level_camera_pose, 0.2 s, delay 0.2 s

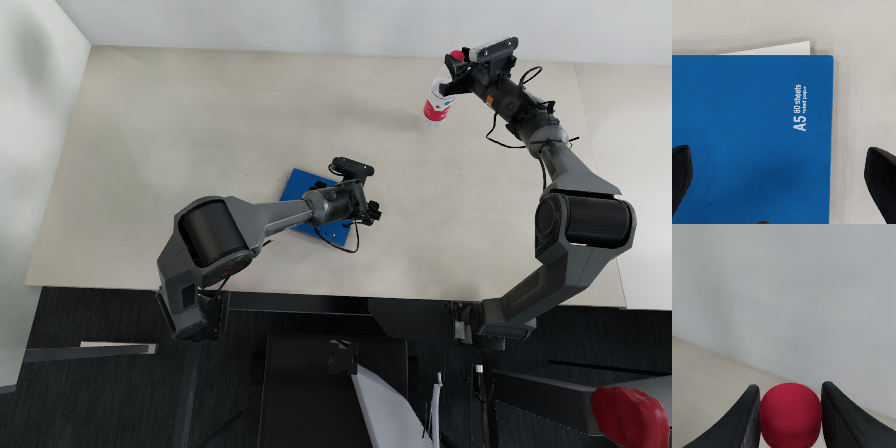R 260 631 559, -40 31 86, 90 -2 43, 31. L 25 816 300, -2 95 31, 94 12 -32, 98. Camera 878, 1 96 29, 100 -1 0
R565658390460531586590498543031 L506704325498595531594512468098

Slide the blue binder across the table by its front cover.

R566658391462531587592499540021 L506704325498595531594512469099
